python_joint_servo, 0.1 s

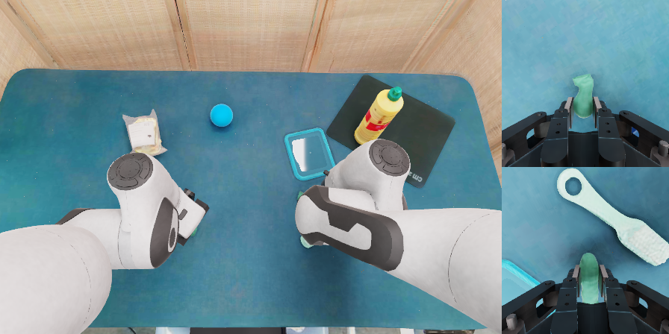R joints -9 23 17 -136 4 160 69, 509 -161 37, 2 14 -99, -92 38 3, 20. L joints -19 13 8 -148 -17 158 77, 427 171 45, -4 -7 -100, -89 46 0, 22. Camera 274 8 857, 36 1 -93, 8 -100 2
right.servo_j([-0.160, 0.396, 0.289, -2.365, 0.077, 2.786, 1.211])
right.gripper.move(0.020)
left.servo_j([-0.337, 0.221, 0.145, -2.581, -0.302, 2.765, 1.351])
left.gripper.move(0.022)

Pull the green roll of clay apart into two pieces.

right.servo_j([-0.144, 0.428, 0.268, -2.357, 0.052, 2.834, 1.216])
right.gripper.move(0.000)
left.servo_j([-0.292, 0.253, 0.120, -2.565, -0.353, 2.762, 1.435])
left.gripper.move(0.000)
